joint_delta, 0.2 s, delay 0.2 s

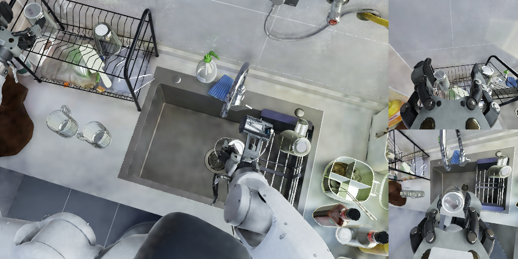R joints 77 -73 -40 -119 100 31 4, 397 17 344, 56 36 -75, 24 -93 -27, 54. L joints 120 -32 -154 -99 19 -15 -22, 428 645 428, 99 12 -1, 12 -99 -6, 86. Camera 185 19 1173, 23 13 -96, 49 -87 0

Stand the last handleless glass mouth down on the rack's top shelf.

R500500500500500500500460 L556696545431470430590501
